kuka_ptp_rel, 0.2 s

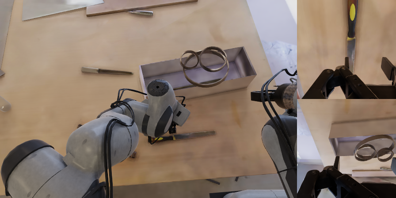R joints -4 -64 -6 -160 -4 127 -8, 351 -357 405, 51 -2 -86, 0 100 -2, 88. L joints -44 2 0 -141 -20 149 58, 358 -62 138, -2 -21 -98, 100 6 -3, 59. Camera 13 60 1132, 43 -2 -90, -7 -100 -1

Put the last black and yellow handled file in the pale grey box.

L: PTP_REL {A1 -0.66, A2 3.83, A3 -1.10, A4 -0.31, A5 -3.95, A6 4.14, A7 2.65}
L: GRIP(60.2)
